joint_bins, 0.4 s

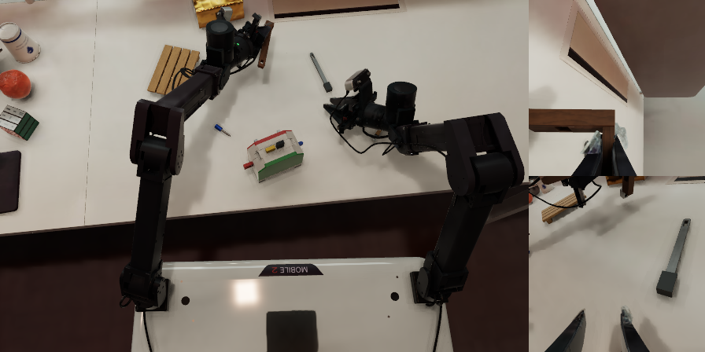R joints 8 117 53 34 -44 -2, 448 -123 43, 51 77 -39, 70 -64 -33, 26. L joints -17 142 107 18 21 -70, 635 37 98, 73 -61 -29, 9 -33 94, 10. Camera -36 55 902, 33 0 -95, -3 -100 -1

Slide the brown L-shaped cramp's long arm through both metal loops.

138 144 131 176 151 177 74 126 130 126 141 149 76 0
